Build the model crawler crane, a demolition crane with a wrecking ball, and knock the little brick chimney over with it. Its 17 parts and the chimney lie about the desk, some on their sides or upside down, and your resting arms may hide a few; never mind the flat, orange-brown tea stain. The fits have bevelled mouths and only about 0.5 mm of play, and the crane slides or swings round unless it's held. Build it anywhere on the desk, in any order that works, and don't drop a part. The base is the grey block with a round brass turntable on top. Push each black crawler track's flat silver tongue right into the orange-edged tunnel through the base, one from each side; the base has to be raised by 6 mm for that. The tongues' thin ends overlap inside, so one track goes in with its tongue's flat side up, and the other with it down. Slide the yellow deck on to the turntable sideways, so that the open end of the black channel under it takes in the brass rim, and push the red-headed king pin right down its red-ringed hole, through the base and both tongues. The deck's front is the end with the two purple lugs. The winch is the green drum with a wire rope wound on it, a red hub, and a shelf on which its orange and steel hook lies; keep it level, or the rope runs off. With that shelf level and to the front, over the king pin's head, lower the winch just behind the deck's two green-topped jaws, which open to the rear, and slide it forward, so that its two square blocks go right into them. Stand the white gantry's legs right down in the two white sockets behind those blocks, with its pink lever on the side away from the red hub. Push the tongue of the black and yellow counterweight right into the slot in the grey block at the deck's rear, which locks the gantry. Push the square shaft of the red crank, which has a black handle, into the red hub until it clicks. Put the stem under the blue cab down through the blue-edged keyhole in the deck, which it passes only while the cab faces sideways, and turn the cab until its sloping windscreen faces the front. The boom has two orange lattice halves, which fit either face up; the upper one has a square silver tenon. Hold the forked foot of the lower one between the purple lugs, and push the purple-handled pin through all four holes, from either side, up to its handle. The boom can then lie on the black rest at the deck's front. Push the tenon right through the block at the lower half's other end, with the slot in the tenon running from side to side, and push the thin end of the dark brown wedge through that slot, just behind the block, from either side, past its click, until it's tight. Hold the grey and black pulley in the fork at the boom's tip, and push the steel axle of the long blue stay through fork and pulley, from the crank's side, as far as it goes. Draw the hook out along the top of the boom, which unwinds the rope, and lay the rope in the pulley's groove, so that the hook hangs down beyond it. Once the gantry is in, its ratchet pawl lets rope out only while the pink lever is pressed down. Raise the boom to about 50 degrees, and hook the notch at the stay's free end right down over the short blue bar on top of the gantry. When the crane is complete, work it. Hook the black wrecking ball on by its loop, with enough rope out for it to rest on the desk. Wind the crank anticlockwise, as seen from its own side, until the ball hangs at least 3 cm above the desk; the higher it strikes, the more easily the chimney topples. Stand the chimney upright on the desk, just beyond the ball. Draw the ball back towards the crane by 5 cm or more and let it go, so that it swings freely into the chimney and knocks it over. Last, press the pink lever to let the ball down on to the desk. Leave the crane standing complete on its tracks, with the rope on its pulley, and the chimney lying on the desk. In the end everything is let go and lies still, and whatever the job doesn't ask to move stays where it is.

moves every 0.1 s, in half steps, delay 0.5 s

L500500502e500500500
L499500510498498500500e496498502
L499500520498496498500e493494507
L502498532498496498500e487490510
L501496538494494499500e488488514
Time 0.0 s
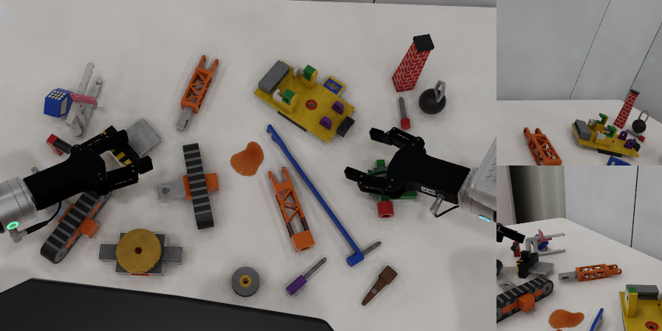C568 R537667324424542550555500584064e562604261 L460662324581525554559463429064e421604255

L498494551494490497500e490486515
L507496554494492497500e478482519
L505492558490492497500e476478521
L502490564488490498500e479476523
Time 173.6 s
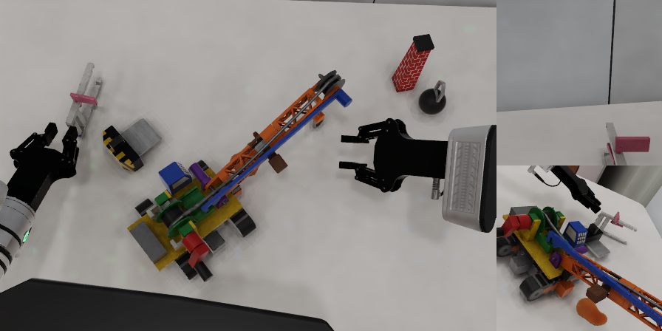C568 R530658320427560533506457590027e602570256 L430672336518534592598500481024e404606224

L509522521
L508514519
L506514513
L505510511
L505508509
L505510509
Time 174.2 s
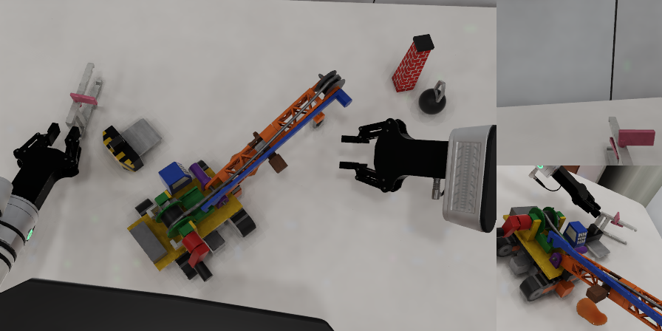C568 R530658320427560533505457590027e602570256 L430676339518534592598500481024e406607228

L503510510
L505510509
L503506508
L502502504498502500483
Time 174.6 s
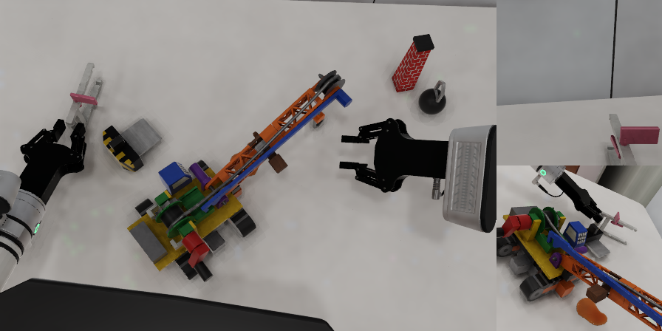C568 R530658320427560533505457590027e602570256 L431678341518534592598500481024e408608233

L502500502500502500483
L498500500500500500490
L498502500500500500494
L498502500500500500494
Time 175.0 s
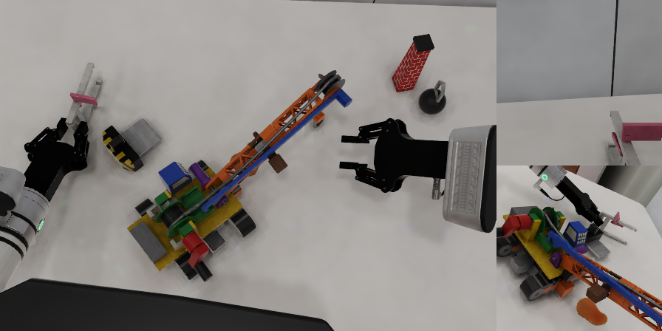C568 R530658320427560533505457590027e602570256 L431680342518534592598500481024e410608236

L498502500500500500494
hold
hold
hold
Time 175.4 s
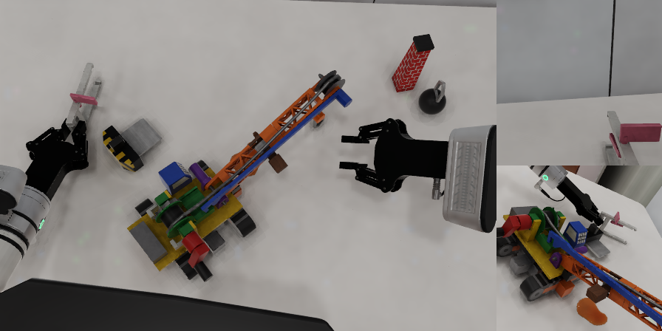C568 R530658320427560533505457590027e602570256 L432680342519534592598499480014e410608236

hold
L502476498496500499490
L504450498494500497490
L502428486475498481490
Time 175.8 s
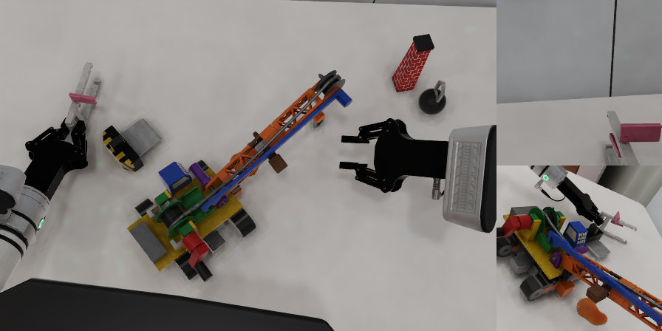C568 R530658320427560533505457590027e602570256 L431680342519534592598500480014e410608236

L499456480476498483490
L514444470469500478490
L523442461450498472490
L547426454443498465490
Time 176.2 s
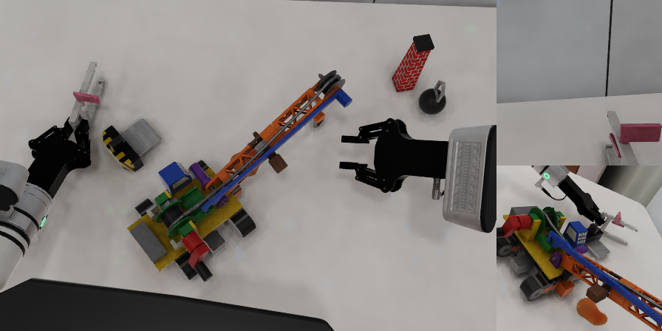C568 R530658320427560533505457590027e602570256 L434675343520535591598498479014e407607232

L555444441438498470490
L550438451440500475490e450468587
L549442456443500481490e439448608
L535440461446498487490
